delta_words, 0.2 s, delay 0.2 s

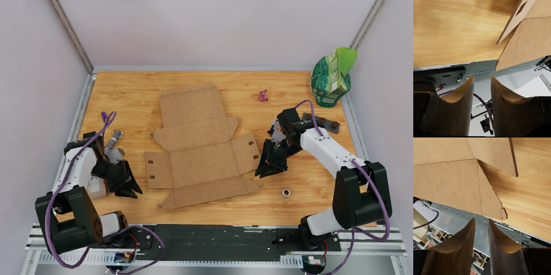R 170 865 358, -51 86 -4, 85 49 -19, 19. L -242 871 295, 49 87 -3, 79 -43 43, 20. Camera 956, -1 87 50, 100 1 0

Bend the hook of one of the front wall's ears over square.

R right 1 down 8 near 18 tipnear 2 tipleft 4 open 1 L right 14 down 2 near 7 tipaway 4 ccw 1 tipright 8 open 1
